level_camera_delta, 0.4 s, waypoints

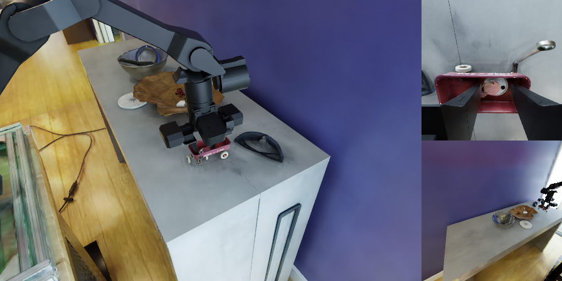R -33 416 472, 2 100 0, -91 2 -42, 37. Camera 454, -3 64 77, 100 4 0

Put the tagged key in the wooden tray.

R495501498500500500481
